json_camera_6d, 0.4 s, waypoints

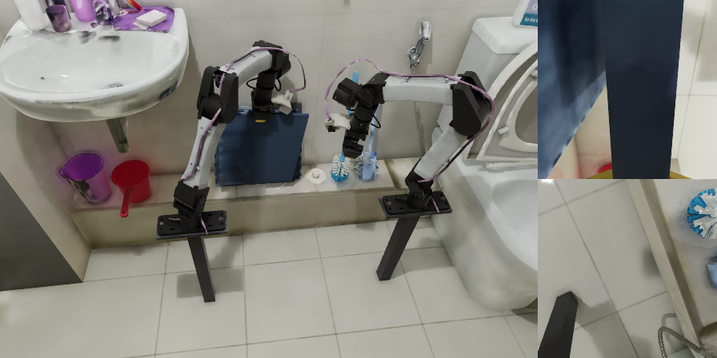R 266 -116 1257, -10 54 84, 25 -80 54, 93. L -33 -207 1316, -16 68 72, 11 74 -67, 10. Camera 1212, 0 -67 -74
{"right": {"position": [0.266, -0.116, 1.257], "rotation": [-0.964, -0.259, 0.057, 0.248, -0.803, 0.543], "gripper": 0.093}, "left": {"position": [-0.033, -0.207, 1.316], "rotation": [0.980, 0.026, 0.197, 0.115, 0.737, -0.666], "gripper": 0.010}}

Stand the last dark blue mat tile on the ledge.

{"right": {"position": [0.265, -0.116, 1.257], "rotation": [-0.964, -0.259, 0.058, 0.248, -0.802, 0.543], "gripper": 0.094}, "left": {"position": [-0.035, -0.198, 1.330], "rotation": [0.985, 0.030, 0.169, 0.088, 0.756, -0.648], "gripper": 0.000}}
